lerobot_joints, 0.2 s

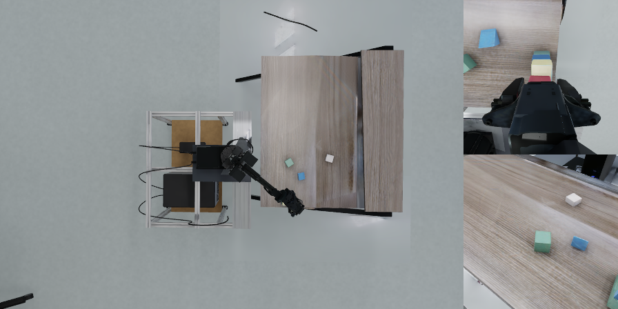R joints -38 3 20 1 67 -41, 235 -176 109, 1 0 -100, 3 -100 0, 42. Camera 55 17 1978, -3 0 -100, 100 1 -3
{"j1.pos": -38.4, "j2.pos": 2.8, "j3.pos": 20.2, "j4.pos": 1.3, "j5.pos": 66.8, "j6.pos": -41.1, "grip.pos": 83}

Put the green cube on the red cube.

{"j1.pos": -38.2, "j2.pos": 2.7, "j3.pos": 20.0, "j4.pos": 0.9, "j5.pos": 67.3, "j6.pos": -41.2, "grip.pos": 86}
